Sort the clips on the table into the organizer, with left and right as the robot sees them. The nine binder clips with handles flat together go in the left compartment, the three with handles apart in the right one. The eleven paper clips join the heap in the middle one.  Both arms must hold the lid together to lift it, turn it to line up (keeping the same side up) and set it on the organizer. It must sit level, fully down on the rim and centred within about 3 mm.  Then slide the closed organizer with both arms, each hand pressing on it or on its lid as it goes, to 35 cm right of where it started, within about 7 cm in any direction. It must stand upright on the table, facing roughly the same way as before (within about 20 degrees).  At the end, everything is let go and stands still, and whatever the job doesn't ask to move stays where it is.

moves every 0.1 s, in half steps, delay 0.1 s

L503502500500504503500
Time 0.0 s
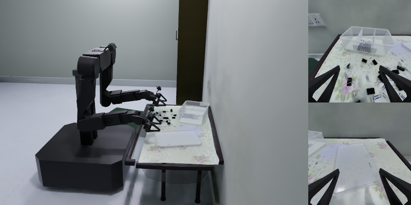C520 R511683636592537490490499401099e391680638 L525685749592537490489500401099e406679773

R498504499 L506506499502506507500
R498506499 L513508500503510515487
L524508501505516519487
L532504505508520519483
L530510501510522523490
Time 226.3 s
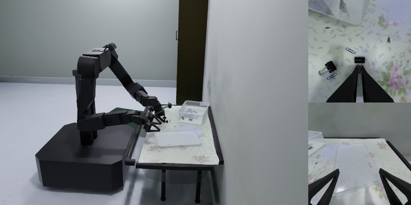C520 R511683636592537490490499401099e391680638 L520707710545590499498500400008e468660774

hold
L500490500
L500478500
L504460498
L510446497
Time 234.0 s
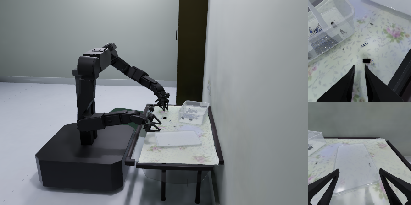C520 R511683636592537490490499401099e391680638 L523696735533580451417501445024e461634817

L476520499
L478520498499504504500
L478522498
L480526499499502504500
L477528497499504504500
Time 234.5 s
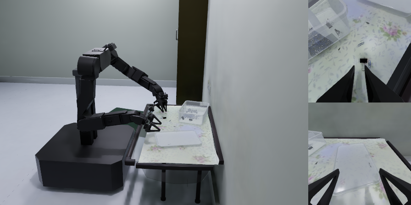C520 R511683636592537490490499401099e391680638 L521697733532579448415501448024e461635817

L478528498
L483524502
L484520500
L487518500
L487518500
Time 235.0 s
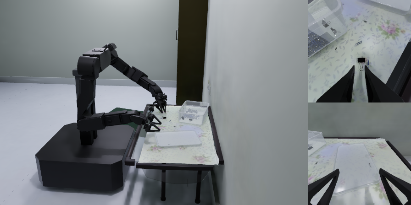C520 R511683636592537490490499401099e391680638 L519699733532579448414501449024e460635817

L487518500
L487518500
L491512498
L496506499
hold
hold
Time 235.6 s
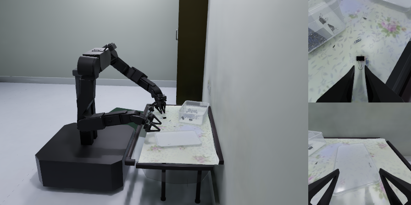C520 R511683636592537490490499401099e391680638 L518701733531580448414500449024e459636817

hold
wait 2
L498508499
L498514499
L497518498
L495516493
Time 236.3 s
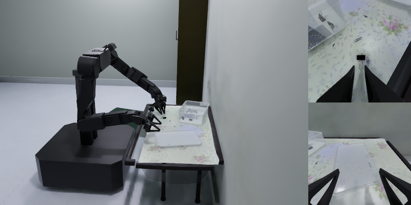C520 R511683636592537490490499401099e391680638 L518702734531580449414500448024e459636817

L496514489
L496516489
L496512492
L496506492
L497500490
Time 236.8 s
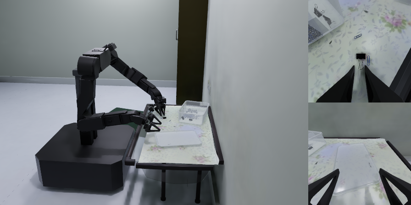C520 R511683636592537490490499401099e391680638 L518706735531580449414500448024e459637816

L497500490
L497500490
L497500490
L499500492
L499500494
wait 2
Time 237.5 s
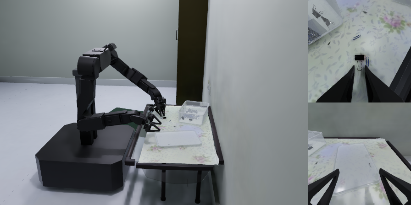C520 R511683636592537490490499401099e391680638 L517706733530580448414500449024e459638815

hold
L501504498
L501510498
L500510500
L499506502500500500495
L499502502500500500495
L500502500500500500493
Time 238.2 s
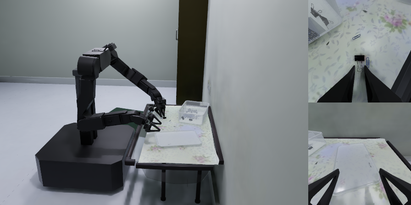C520 R511683636592537490490499401099e391680638 L518707733531580448414500449021e459638815

L500502500500500500493
L500502500500500500493
L498500499500500500495
L497500500500500500495
L498500499500500500495
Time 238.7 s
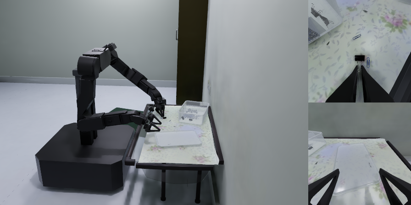C520 R511683636592537490490499401099e391680638 L518707733531580448414500449009e459638815

L497500500500500500495
L498500499500500500495
L497500500500500500495
L497502500500500500506
L499502502
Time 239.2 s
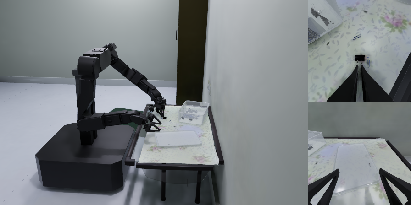C520 R511683636592537490490499401099e391680638 L518707733531579448414500449008e459638815

hold
hold
L502490501
L505480504502502501500
L523456513507508501500
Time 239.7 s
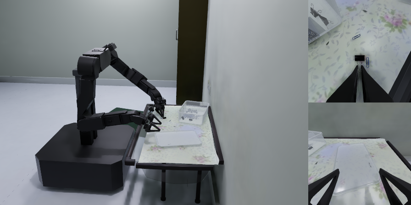C520 R511683636592537490490499401099e391680638 L517707733530580448414500449008e460638815

L547432522511512499500
L584412536516516492500
L601408549523520490500
L605416557526518490500
L599420555525518491500
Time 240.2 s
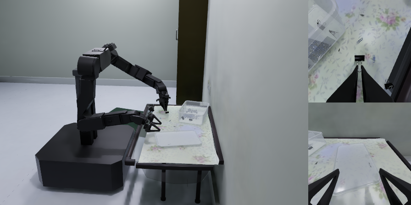C520 R511683636592537490490499401099e391680638 L525694737519588456405505468008e468629814

L597422548523520490500
L599418543521522489500
L598422537521524486500
L601426539522522485500
L593444540518518486500
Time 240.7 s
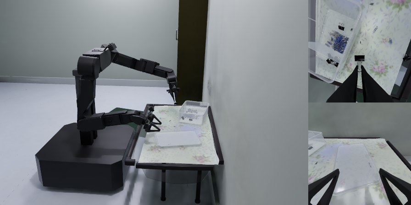C520 R511683636592537490490499401099e391680638 L543680749516595473401515495008e481614808

L590458535514516486500e540462455
L572470529510512490500e533470462
L572476519506510489500
L584476523512516484500
L560476512506510489500
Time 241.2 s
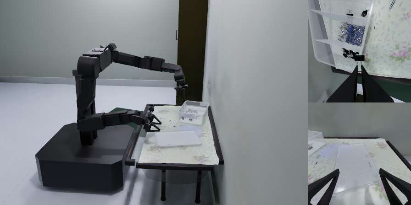C520 R511683636592537490490499401099e391680638 L560678758521596484404523516008e490607798

L543500503507508491500
L539528505509514489500
L535542497510514490500
L532542492510512490500
L524536496505506494500
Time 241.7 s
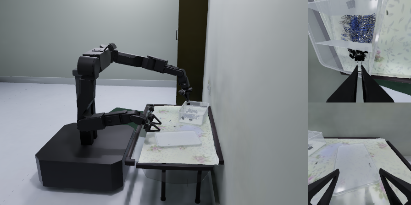C520 R511683636592537490490499401099e391680638 L570686758527595488410530531009e496605786

L514536501503502500500
L511522509
L512504504
L512494504500498497514
L509496502500498497508
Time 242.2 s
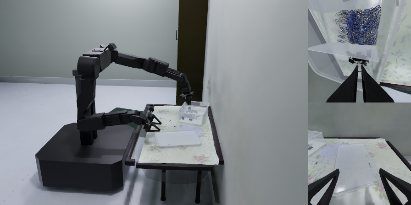C520 R511683636592537490490499401099e391680638 L572693757528595489411530534011e498607779

L503486502
L499476502
L492446501495492503500
L487418507491482505500
L477410507489474504500
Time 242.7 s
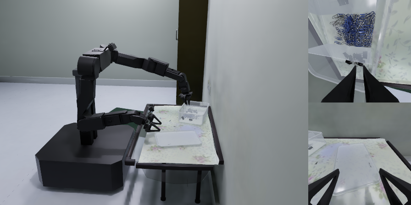C520 R511683636592537490490499401099e391680638 L568692756523597492408525531017e497608782

L462410493486468504500
L452442470483474502512
L440488463486482504512
L435502466489484507506
L466486481492490501500e473534527
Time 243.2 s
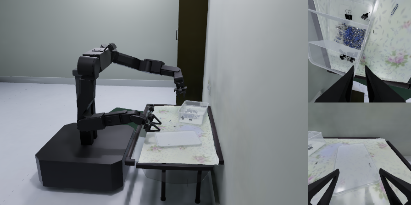C520 R511683636592537490490499401099e391680638 L554682751518598490402518505027e488614797

L472484483491488498500e473530525
L463494473489480501500
L440510466488484506500
L462504480492490504500
L471500485493488499500
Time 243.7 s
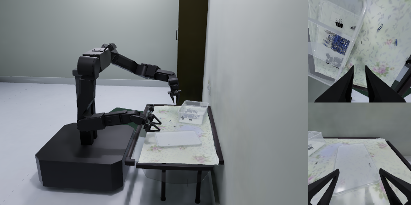C520 R511683636592537490490499401099e391680638 L542685743514598486401513490027e481625802

L468502480490478500500
L447518471488482506500
L459514481492490504500
L469504481490488500500
L469502475488480499500
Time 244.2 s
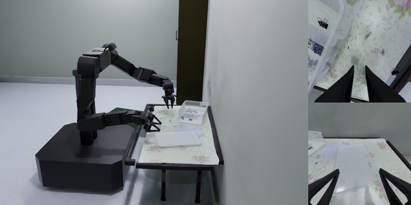C520 R511683636592537490490499401099e391680638 L532691737512598482403508475027e475633803

L450518473488482503500
L462512480490490503500e481512511
L475504483493492499500e488504509
L484498488494490498500
L479504488494490498500
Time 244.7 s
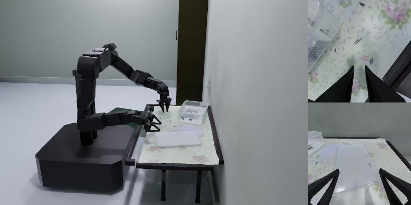C520 R511683636592537490490499401099e391680638 L522696730513596476408503461027e469640804

L476512491494492501500
L485504490496494499500
L496496492494494498500
L504492495
L506494499
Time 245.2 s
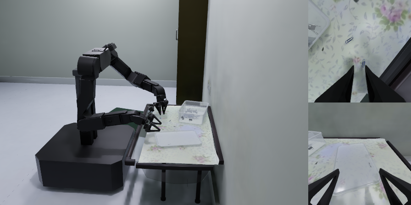C520 R511683636592537490490499401099e391680638 L516701728512596474410500456027e466644805

L507494498497496498500
L504498495497494498500
L501498493497496498500
L503496490e503496500
L507490491e507494501
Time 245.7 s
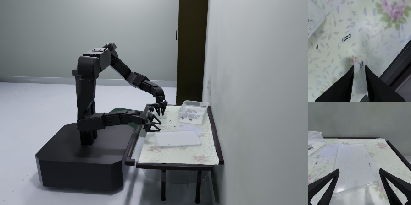C520 R511683636592537490490499401099e391680638 L514703728513596474412499453027e464645805

L508488496
L512484497
L514484498
L512484497
L512484497
L511486499
L513488500
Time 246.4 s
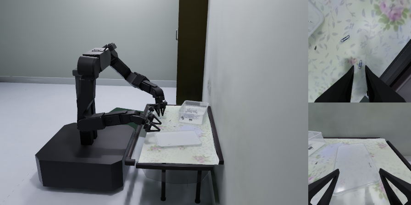C520 R511683636592537490490499401099e391680638 L514703727513596474411499453027e464645805

L510492500
L504498501
hold
hold
L497510500500508500500
L496520499500516500500
